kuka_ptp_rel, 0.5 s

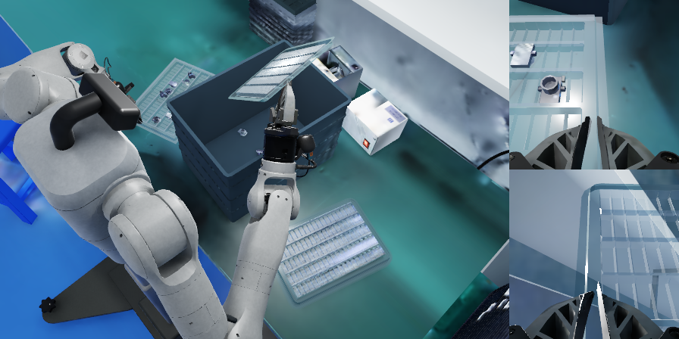R joints -99 -44 80 -128 153 16 23, 404 -112 467, 59 51 63, 22 65 -72, 9. L joints 142 -35 -121 -96 -19 -11 -70, 225 350 49, 24 -67 -71, -94 -34 -1, 10. Camera -59 -522 1135, 35 38 -86, 75 -67 0

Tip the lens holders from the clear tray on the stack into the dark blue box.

R: PTP_REL {A1 -0.39, A2 -0.55, A3 -0.21, A4 0.32, A5 -4.73, A6 0.73, A7 2.84}
R: GRIP(0.0)
L: GRIP(0.0)
